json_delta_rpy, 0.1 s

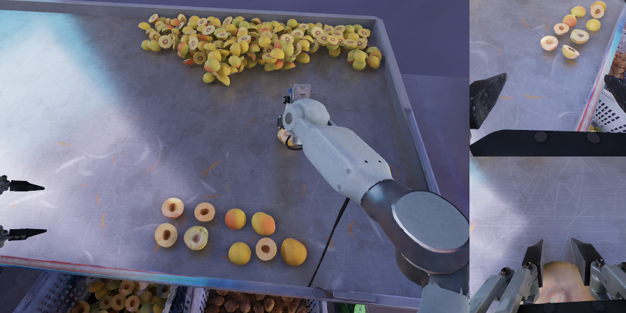R 844 -143 21, 65 3 -76, 4 -100 0, 31. L 397 367 196, 39 -73 -56, -89 -47 0, 100. Camera 129 -42 772, 60 6 -80, 10 -99 0

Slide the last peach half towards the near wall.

{"right": {"position": {"x": -21.4, "y": -0.4, "z": 1.3}, "rotation": {"roll": -0.1, "pitch": 2.0, "yaw": 0.0}, "grip": 0.30}, "left": {"grip": 1.00}}
